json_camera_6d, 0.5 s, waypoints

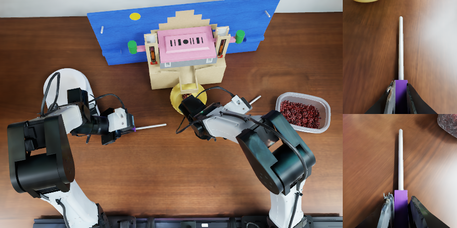R 206 3 933, 63 -20 75, 59 75 -29, 13. L -133 49 921, 73 12 67, 17 92 -35, 14. Camera 895, -1 -35 -94
{"right": {"position": [0.206, 0.003, 0.933], "rotation": [0.508, -0.626, -0.592, 0.591, 0.753, -0.289], "gripper": 0.013}, "left": {"position": [-0.133, 0.049, 0.921], "rotation": [0.658, -0.366, -0.658, 0.169, 0.923, -0.345], "gripper": 0.014}}

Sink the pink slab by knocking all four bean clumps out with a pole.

{"right": {"position": [0.206, 0.003, 0.933], "rotation": [0.507, -0.627, -0.592, 0.592, 0.752, -0.290], "gripper": 0.036}, "left": {"position": [-0.131, 0.050, 0.921], "rotation": [0.656, -0.367, -0.660, 0.167, 0.923, -0.346], "gripper": 0.036}}
